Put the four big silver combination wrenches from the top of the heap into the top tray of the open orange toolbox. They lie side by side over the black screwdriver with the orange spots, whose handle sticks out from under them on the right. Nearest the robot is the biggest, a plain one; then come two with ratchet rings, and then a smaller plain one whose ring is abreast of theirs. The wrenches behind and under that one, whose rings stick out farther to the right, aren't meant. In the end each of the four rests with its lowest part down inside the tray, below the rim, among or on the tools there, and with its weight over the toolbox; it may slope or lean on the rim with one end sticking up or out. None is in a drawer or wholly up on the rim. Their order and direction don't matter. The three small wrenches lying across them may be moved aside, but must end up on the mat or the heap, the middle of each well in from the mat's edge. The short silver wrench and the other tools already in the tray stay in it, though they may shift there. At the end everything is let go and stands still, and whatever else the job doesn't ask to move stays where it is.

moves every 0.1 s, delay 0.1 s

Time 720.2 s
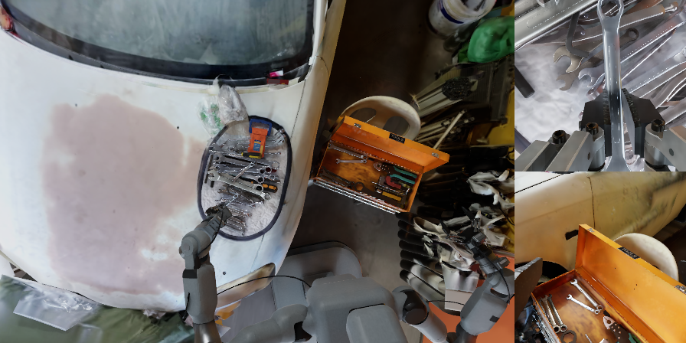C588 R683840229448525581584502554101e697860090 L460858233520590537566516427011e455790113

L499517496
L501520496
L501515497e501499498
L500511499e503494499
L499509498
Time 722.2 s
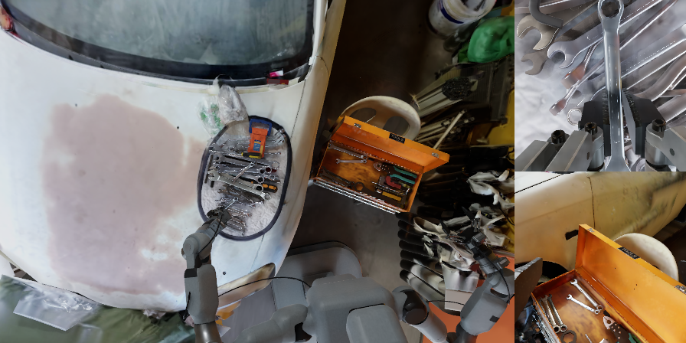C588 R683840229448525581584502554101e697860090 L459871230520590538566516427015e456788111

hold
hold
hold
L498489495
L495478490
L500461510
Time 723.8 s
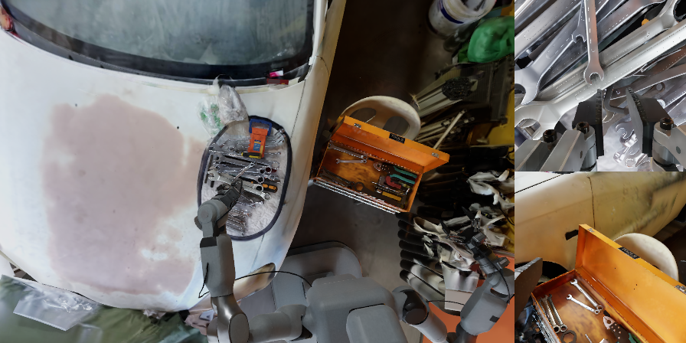C588 R683840229448525581584502554101e697860090 L468849253511596527565514425019e473765141

L504496511498500502500e518488517
L502497511498500503500
L500498508
L502498507
L502497507500499501500e513493510
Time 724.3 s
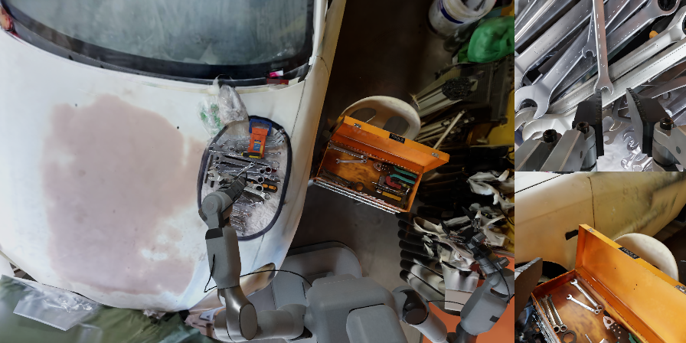C588 R683840229448525581584502554101e697860090 L470848257508597524564514424019e479762148

L503498506e516492511
L499498506499500502500
L499498506
L500498505
L500498503
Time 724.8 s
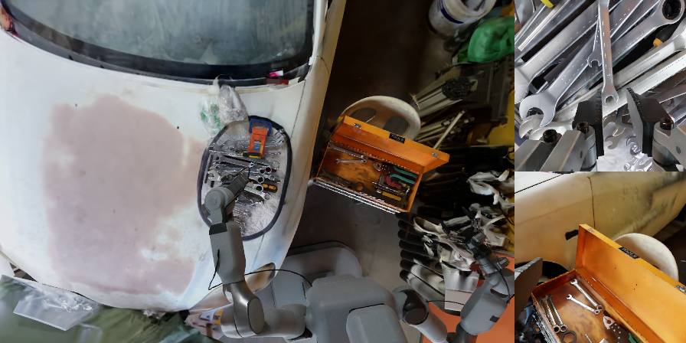C588 R683840229448525581584502554101e697860090 L471847259507597523564514424019e483760152

L500499502e505497502
Le505497502
L498499501
L499498501
hold
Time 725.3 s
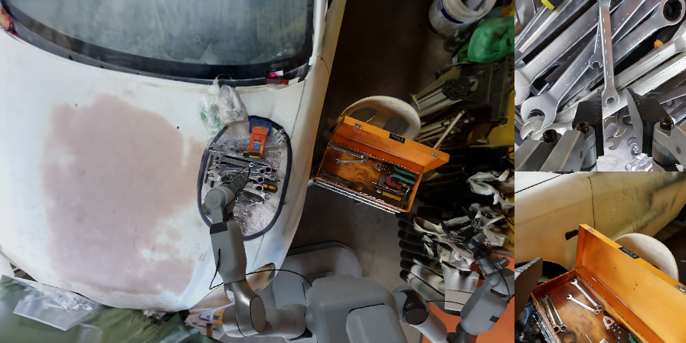C588 R683840229448525581584502554101e697860090 L471847259507597523564514424019e485759152

hold
hold
hold
hold
L501510502500499500500
L501518504
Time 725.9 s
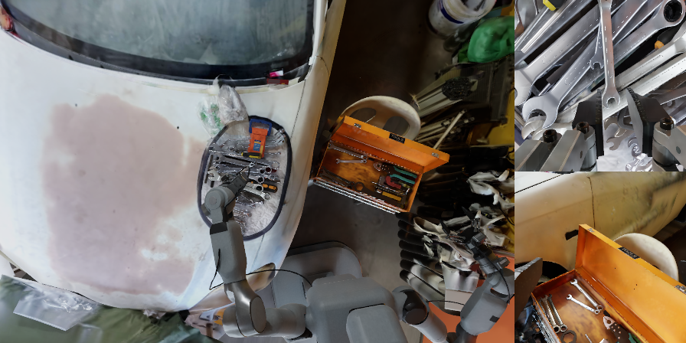C588 R683840229448525581584502554101e697860090 L471847260507597524564514425019e485759153

L502522502
L503519502498499499500
L503511501e505500507
L502510501e506499506
L499509501
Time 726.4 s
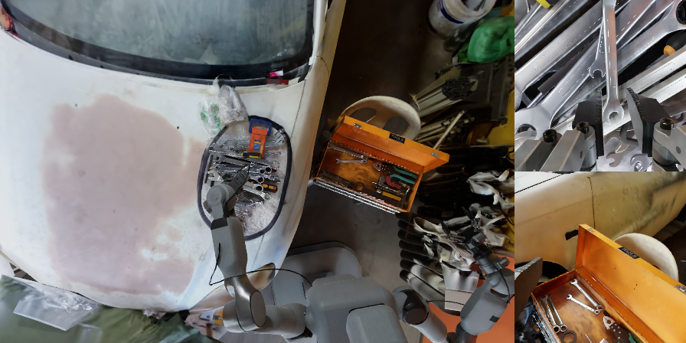C588 R683840229448525581584502554101e697860090 L472853262507597523566513426019e485760155

L500510500
L502509499
L502509500
L502509500
L502509500
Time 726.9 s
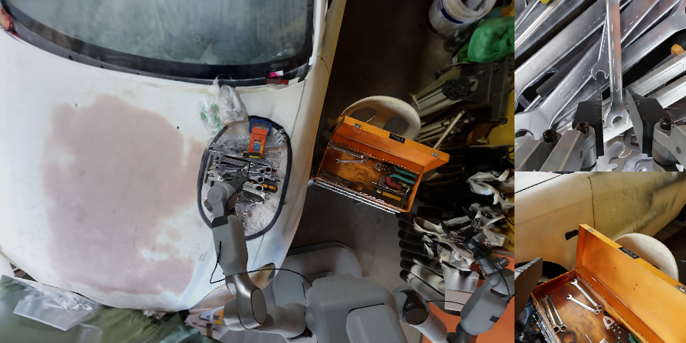C588 R683840229448525581584502554101e697860090 L471857263506597523566514426019e485761157

L502507500e505498504
L502505499e505498503
L500504498
L500503498
L500503498
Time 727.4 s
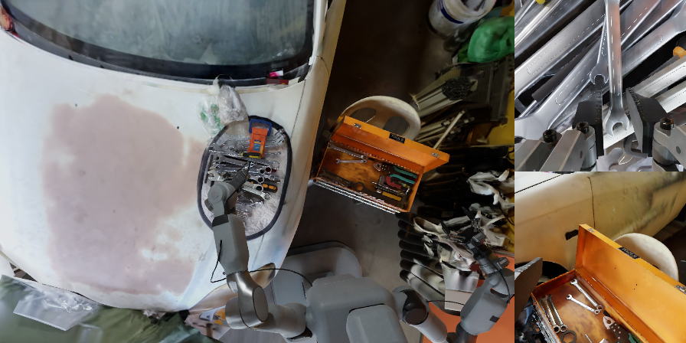C588 R683840229448525581584502554101e697860090 L472858263507597523566513426019e486761158

L500502498
L500502499
hold
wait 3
L501500500500500500481
L500500500500500500481
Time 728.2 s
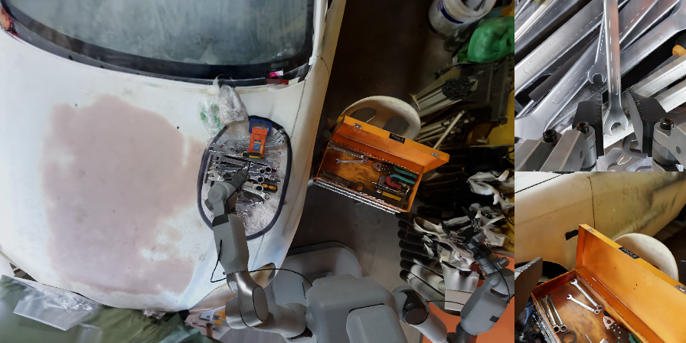C588 R683840229448525581584502554101e697860090 L472859263507597523566513426015e486761158

L500500500500500500489
L500500500500500500491
L500500500500500500491
L500500500500500500491
L500495500
L500490500
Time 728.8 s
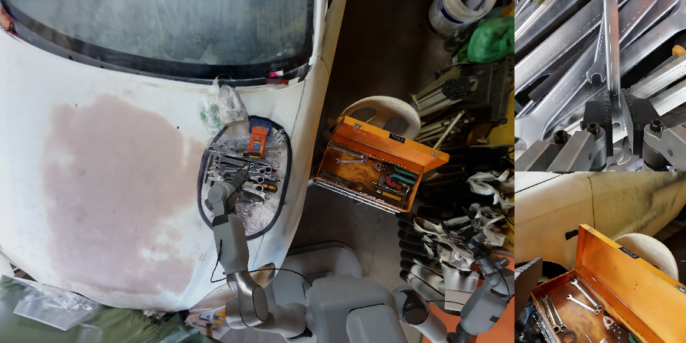C588 R683840229448525581584502554101e697860090 L472859262507597523565513425010e486760158

L500475501
L499464502
L498473504
L498488503
L499498500
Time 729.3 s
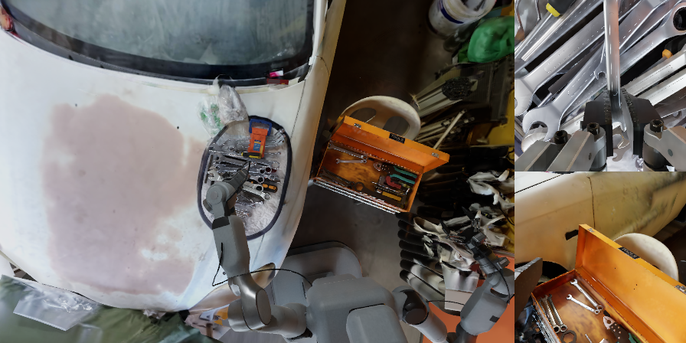C588 R683840229448525581584502554101e697860090 L472849263507597523565513425010e488758156

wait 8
L497502486501500499491
L494504471501500497491
L492506463501500496491
L493507463501501496491
L495506464502501495491
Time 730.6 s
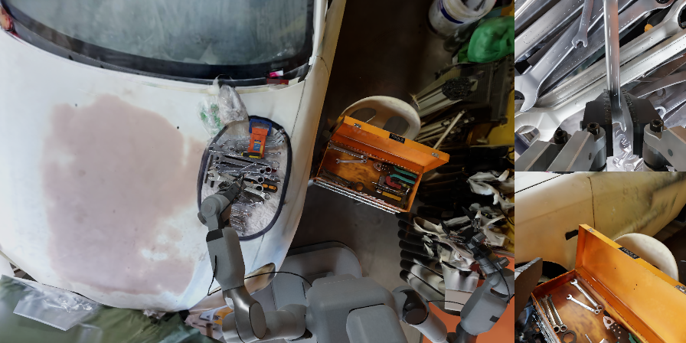C588 R683840229448525581584502554101e697860090 L469850252510597524566512426010e484757146

L494506464502500495491
L494507464501500496491
L495509465501501496491
L495509465501501496491e482513462
L495518469501500496491e480517466
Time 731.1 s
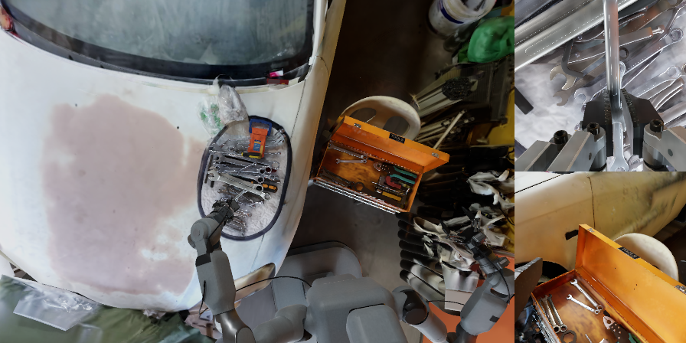C588 R683840229448525581584502554101e697860090 L465853234516595526566509425010e477759128

L499524476502500496491
L499527479501501497491
L500518485
L501516493
L502517498
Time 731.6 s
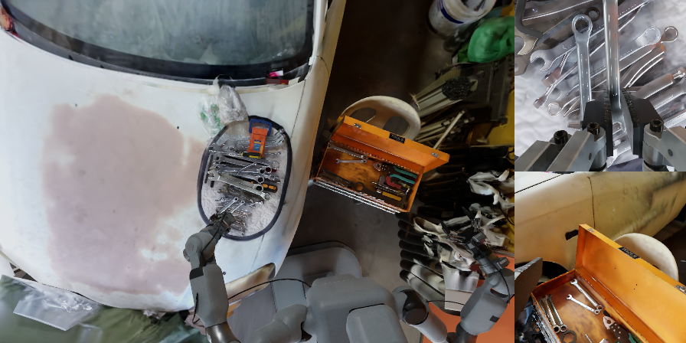C588 R683840229448525581584502554101e697860090 L463863224520594528566508426009e471766117

L503518498
L502515498
L502512499
L502511499
L502510499
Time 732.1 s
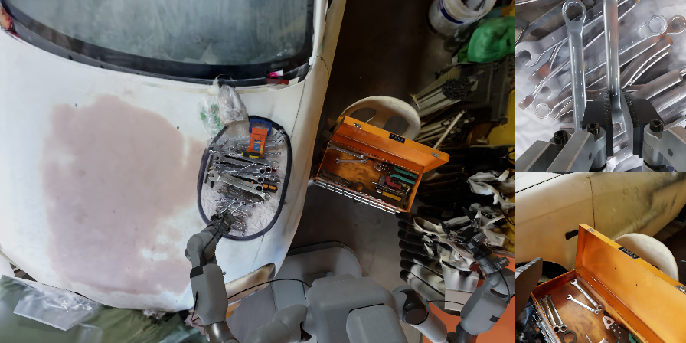C588 R683840229448525581584502554101e697860090 L463869223520594528566508426009e469767117

L502508499
L502508499e494506499
L502508499e494507499
L503507500
L502503501
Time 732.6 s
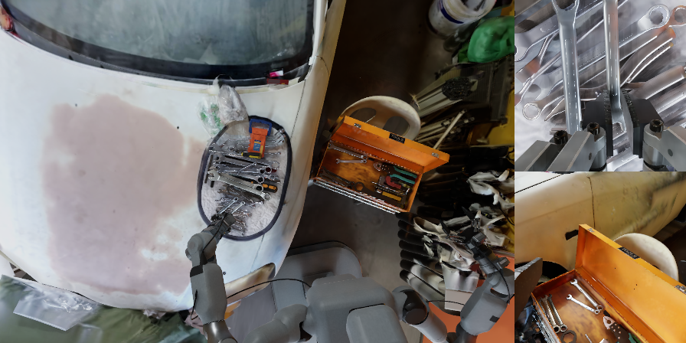C588 R683840229448525581584502554101e697860090 L463872223520594528566508425009e467769117

L502502501
L502501501
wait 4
L501501500500500499514
L500501500500500499507
L500500500500500500505
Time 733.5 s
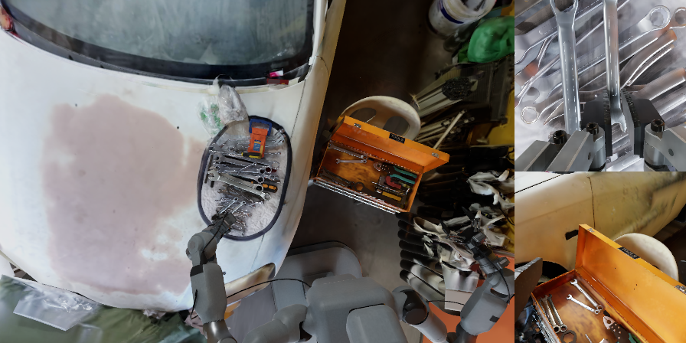C588 R683840229448525581584502554101e697860090 L464873223521594528566507425013e467770117

hold
hold
hold
L496489497
L494477493
L500461510
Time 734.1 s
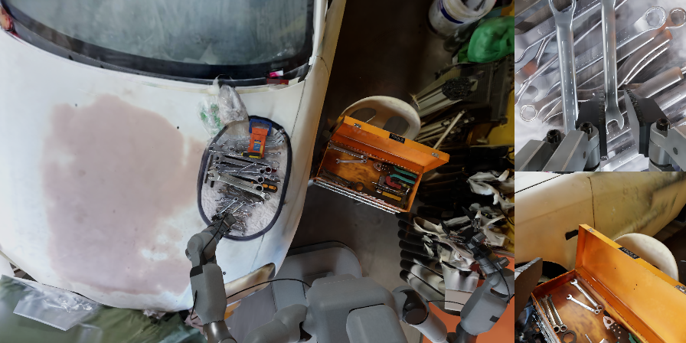C588 R683840229448525581584502554101e697860090 L464871222521594527566507425015e468769118

L508453528500501502500
L513463535499503504500
L514477533498503505500
L514486529498503504500e509493532
L515489531498503505500e510494534
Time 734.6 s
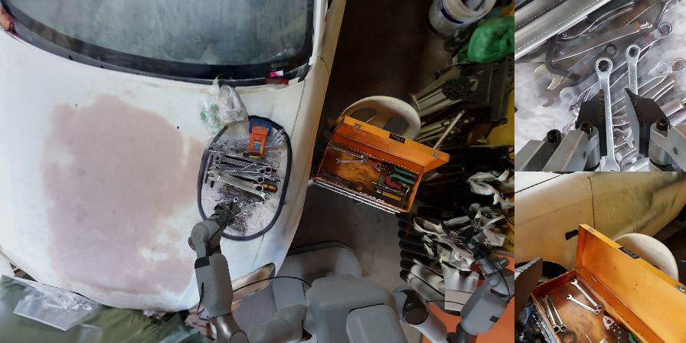C588 R683840229448525581584502554101e697860090 L468855235517595525564509423015e474762128

L515492532497504505500
L517494532497504505500
L516495533497504506500
L516495533497504506500
L517495533497504505500
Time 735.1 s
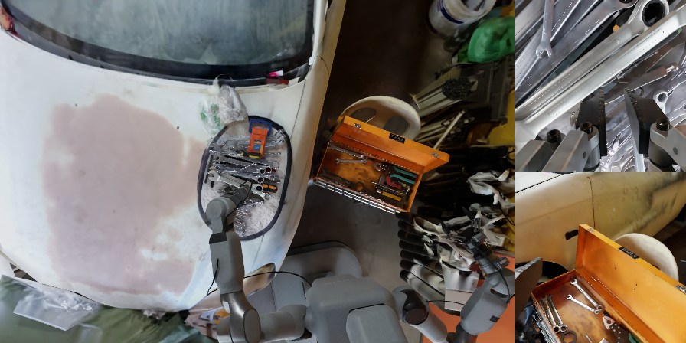C588 R683840229448525581584502554101e697860090 L476851251509598520557511419015e482759146

L516495532497503505500
L515495531497503505500
L513495527498503505500
L510496521499502504500
L508497516499502503500
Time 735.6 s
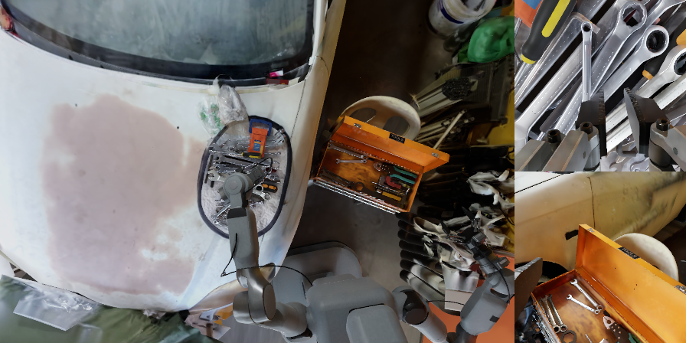C588 R683840229448525581584502554101e697860090 L483849265502599515552512415015e492759163

L506497513499501502500
L505498512499501502500
L505498509
L505498507499501501500
L503498505
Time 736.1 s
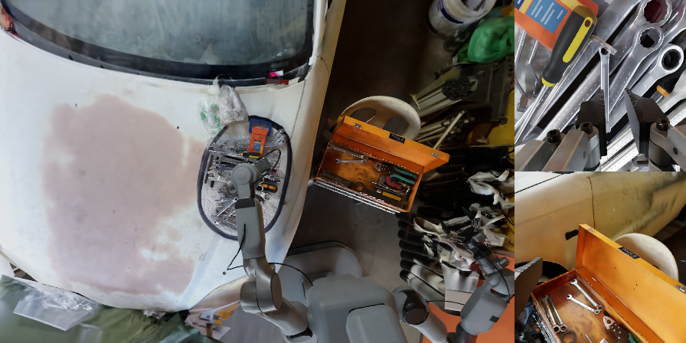C588 R683840229448525581584502554101e697860090 L486848271499599514550513414015e497761170

L503498505499501501500
L503499505
L504499505499501501500
L503499504
L502498503
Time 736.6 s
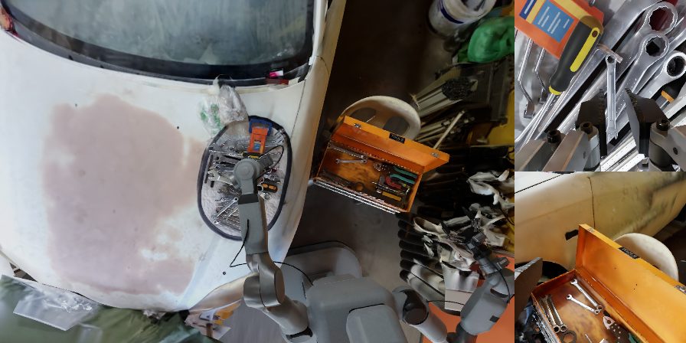C588 R683840229448525581584502554101e697860090 L487848274498599513549512414015e499762173

L501498501
hold
hold
hold
hold
hold
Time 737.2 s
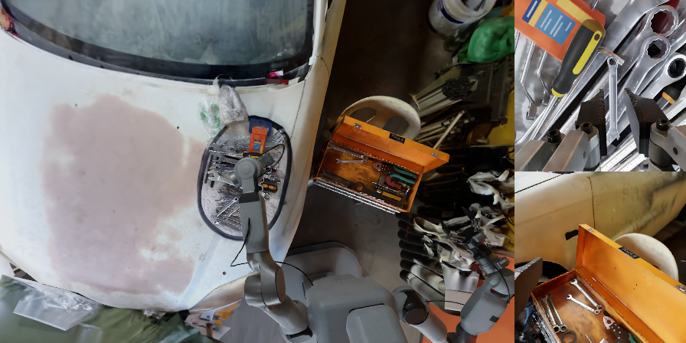C588 R683840229448525581584502554101e697860090 L487848274498599512548512413015e499762174

hold
L500510500500501501500
L500518501499502501500
L501521499498503500500
L500518500
L500510500
L500508500
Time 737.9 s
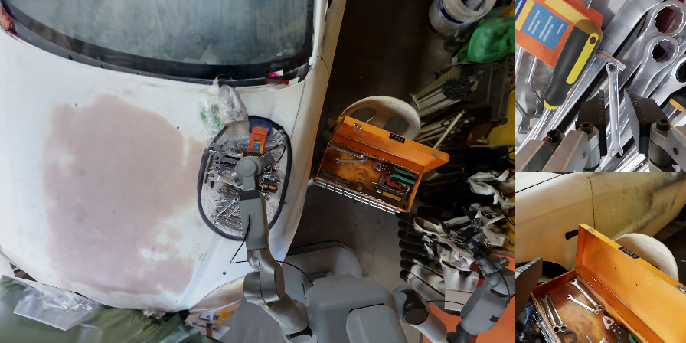C588 R683840229448525581584502554101e697860090 L487854275497599512546512412015e499764175

L499508501
L499510500
L500509499
L500507500
L500507500
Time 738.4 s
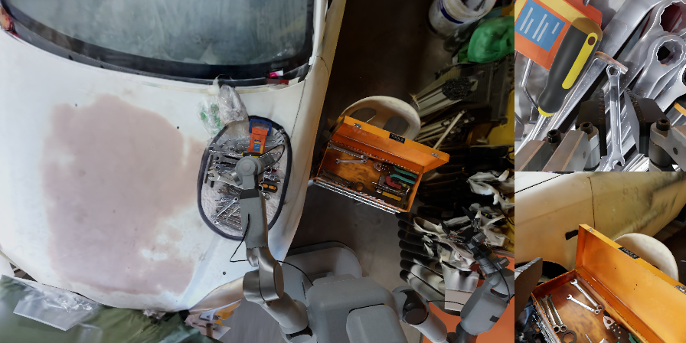C588 R683840229448525581584502554101e697860090 L487857275497599512545512412015e498765176

L500507500
L500506500
L500504500e494503499
L500503499e494502499
hold
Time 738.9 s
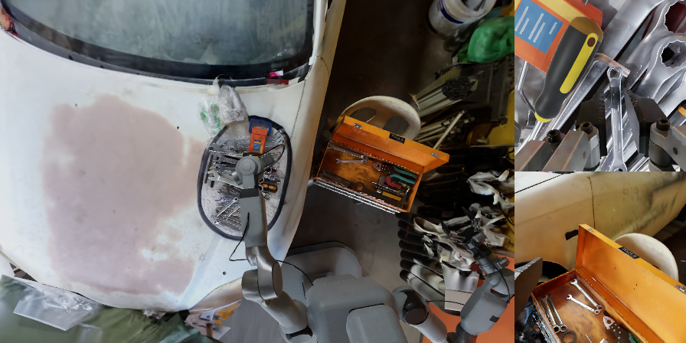C588 R683840229448525581584502554101e697860090 L487859276497599512545512412015e497766177

hold
hold
hold
L499500500500500500485
L500500500500500500485
L500500500500500500491
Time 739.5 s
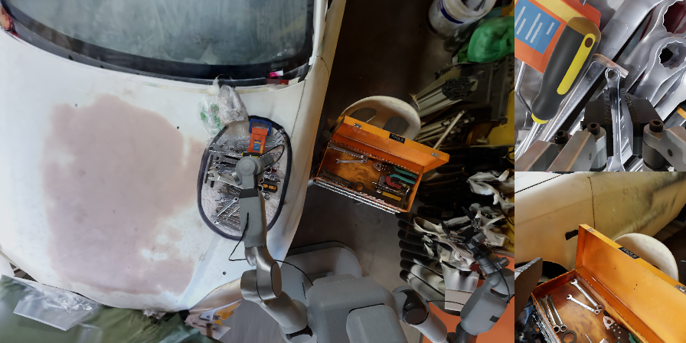C588 R683840229448525581584502554101e697860090 L487860275497599511545511412008e497766176

L500500500500500500494
L500500500500500500494
L500500500500500500494
L500495500
L500490500
L499476501
L499465502
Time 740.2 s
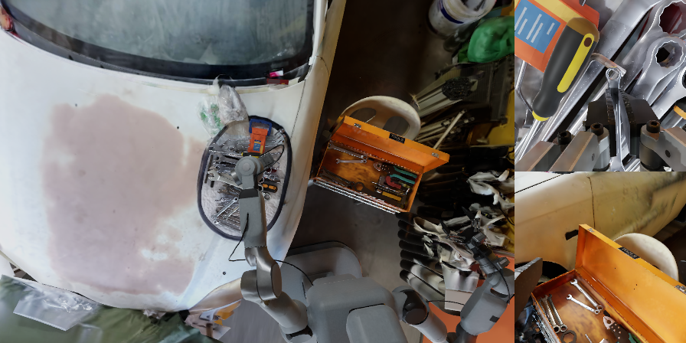C588 R683840229448525581584502554101e697860090 L487857275498599511546510412006e497765176

L498474503
L498489503
hold
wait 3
L499501485502499499494
L497502470505498497494
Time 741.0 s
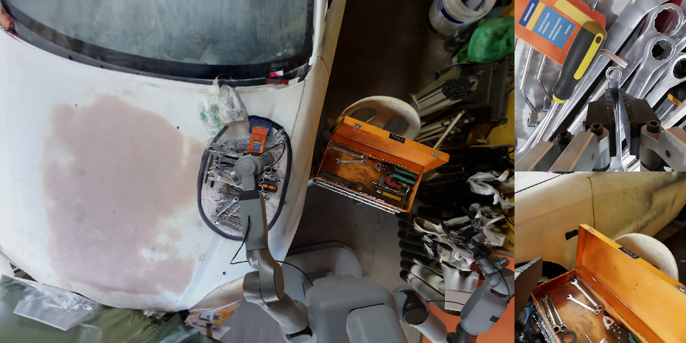C588 R683840229448525581584502554101e697860090 L487850275497599512546512412007e497763173

L496501461506498496494
L498503460505498496494
L500503460505498495494
L499503461505498495494
L499503461505498496494
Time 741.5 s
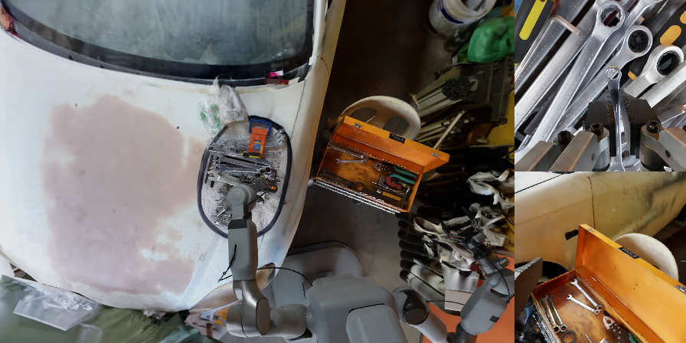C588 R683840229448525581584502554101e697860090 L485851258503597522550518415007e486758151

L500503461505498496494
L499503461505498496494
L498508463505498496494e487505451
L499514465506499496494e489507454
L499517465505499496494
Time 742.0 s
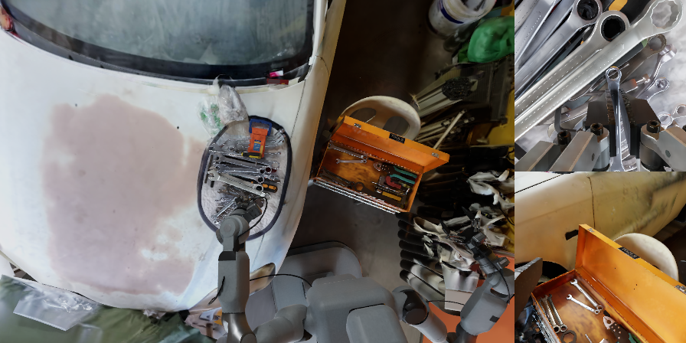C588 R683840229448525581584502554101e697860090 L483853240508594532554523419007e478759127

L500522474503499497494
L501524486
L502523491
L502518493501500499494
L502514494
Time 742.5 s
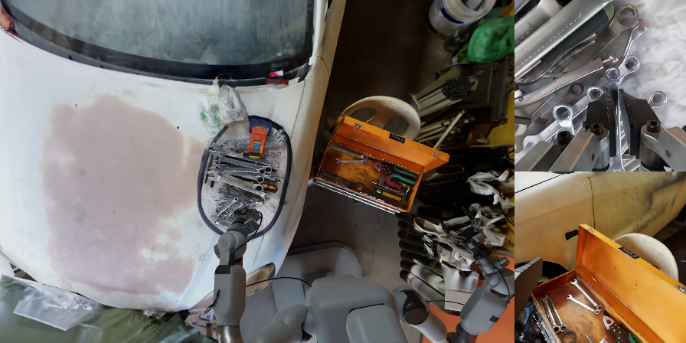C588 R683840229448525581584502554101e697860090 L483864231510593536556525421007e473764116

L501511496e500500498
L501509498e502498501
L500508499
L501508499
L501507499
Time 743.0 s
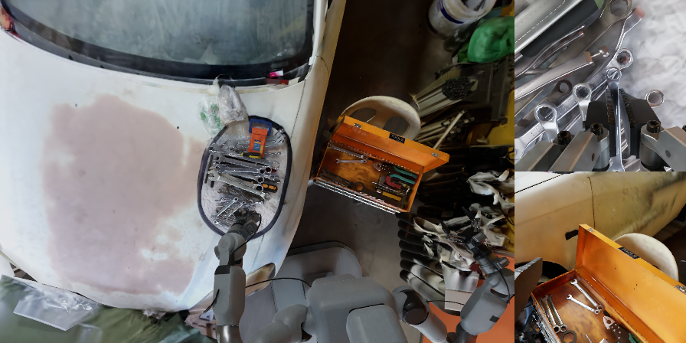C588 R683840229448525581584502554101e697860090 L483868230511592537556525421007e472765116

L502507499
L502507500
L501506500
L501503500
L501502500
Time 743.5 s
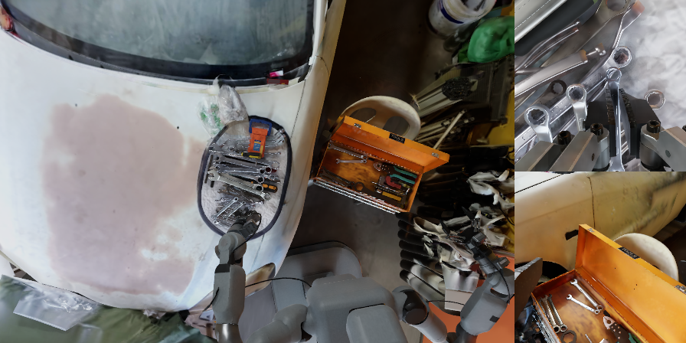C588 R683840229448525581584502554101e697860090 L483871230511592537556525421007e471765117

hold
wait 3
L501500500500500500521
L501500500500500500521
L501500500500500500518
L500500499500499500506
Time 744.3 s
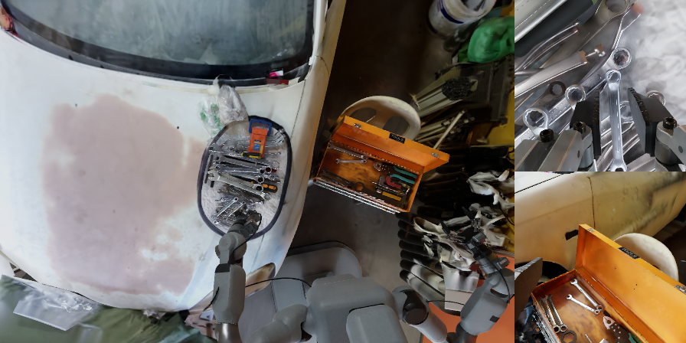C588 R683840229448525581584502554101e697860090 L483871230511592537556525421023e471765117

hold
hold
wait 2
L498488495
L497477491
L496462510503508501500
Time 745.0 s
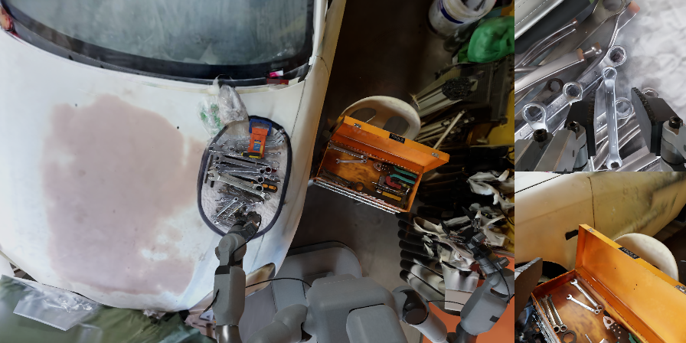C588 R683840229448525581584502554101e697860090 L483869228511592537557524421027e472765116

L494454530505516502500
L489464533506518502500
L488479525506518502500
L488491517505518502500
L488493516505518502500
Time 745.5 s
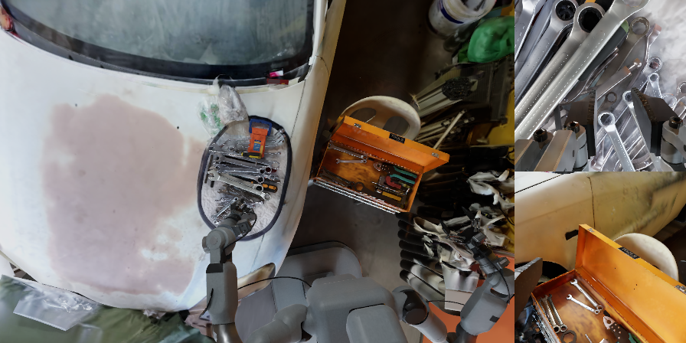C588 R683840229448525581584502554101e697860090 L480854238519590539531533411027e471766119

L488495515504518501500e484517515
L488496515504518501500e484518516
L488497515505519501500
L487497514505519502500
L487499513505517502500
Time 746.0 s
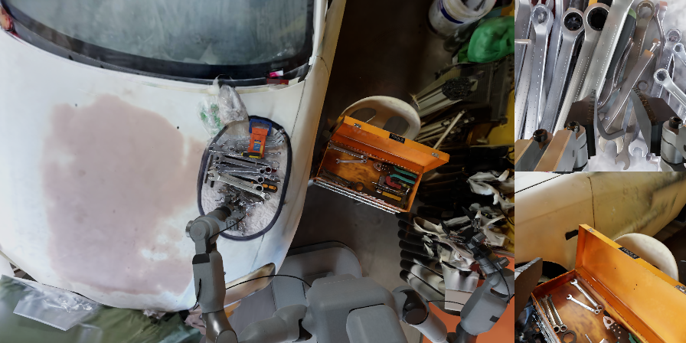C588 R683840229448525581584502554101e697860090 L476852245531587538498540409027e464772126

L488499512505515502500
L491500508503511501500
L492500507502509501500e490517510
L494500507502508501500e489519509
L496499507503507500500
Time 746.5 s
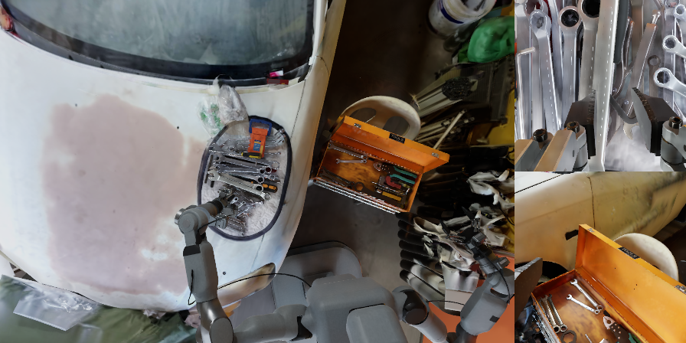C588 R683840229448525581584502554101e697860090 L472851248536586535477545414027e461777133

L496498506502507500500
L495500504501507501500
L494500505501506501500e494513508
L495499505502506501500e492516507
L497499504502504500500
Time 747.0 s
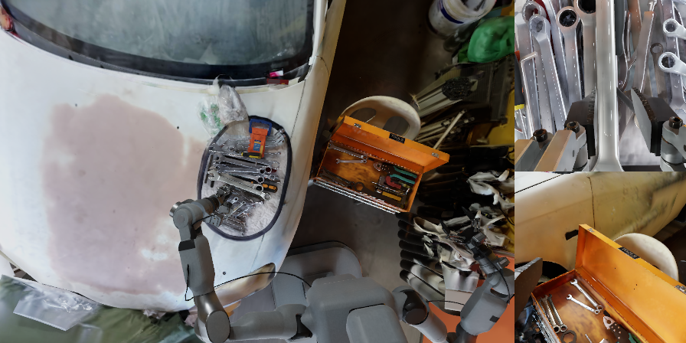C588 R683840229448525581584502554101e697860090 L470851251540586533465547419027e459782138

L499500502
hold
hold
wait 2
L505508503
L508515506
